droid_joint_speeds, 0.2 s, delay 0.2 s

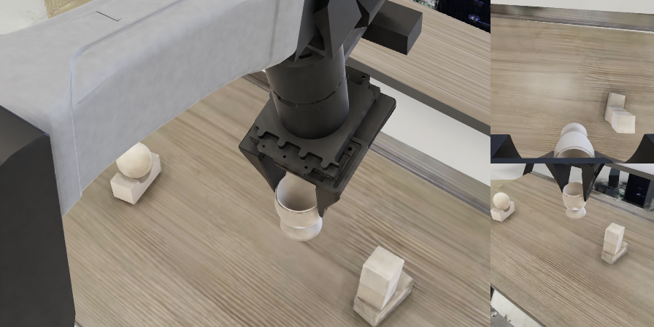R joints 6 87 78 -61 -1 -1, 297 32 146, 35 4 -94, 12 -99 0, 44. Camera -12 -177 593, 50 45 -74, 66 -75 0

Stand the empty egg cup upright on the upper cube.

[-0.37, 0.26, 0.46, -0.19, 0.01, 0.02, 0.55]
